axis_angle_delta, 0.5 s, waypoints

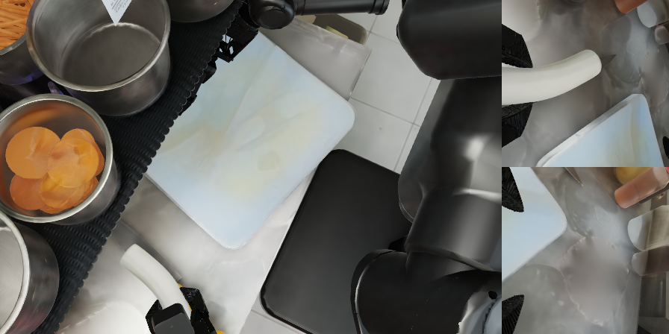R 515 5 52, 48 58 -66, 58 -77 -25, 95. L 288 343 76, 58 -37 -73, -60 -80 -7, 41. Camera 150 294 1017, 12 -24 -96, -90 -44 0

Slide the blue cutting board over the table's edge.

right position: 0.1 0.0 0.0; rotation: 0.24 -0.39 0.89 0.2
left position: 0.4 0.0 0.5; rotation: -0.41 -0.88 0.25 0.9; gripper: 0.0
